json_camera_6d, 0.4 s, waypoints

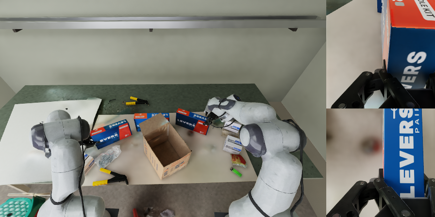R 337 105 1217, -39 50 77, 43 -64 63, 53. L -506 243 1181, 81 6 58, 44 59 -68, 48. Camera 1083, -1 -70 -71
{"right": {"position": [0.337, 0.105, 1.217], "rotation": [-0.816, -0.577, -0.033, 0.431, -0.644, 0.632], "gripper": 0.053}, "left": {"position": [-0.506, 0.243, 1.181], "rotation": [0.381, -0.807, -0.451, 0.441, 0.587, -0.679], "gripper": 0.048}}

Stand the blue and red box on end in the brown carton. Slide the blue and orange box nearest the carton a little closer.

{"right": {"position": [0.323, 0.096, 1.184], "rotation": [-0.780, -0.626, 0.020, 0.511, -0.618, 0.598], "gripper": 0.013}, "left": {"position": [-0.511, 0.213, 1.148], "rotation": [0.518, -0.787, -0.335, 0.446, 0.583, -0.680], "gripper": 0.008}}
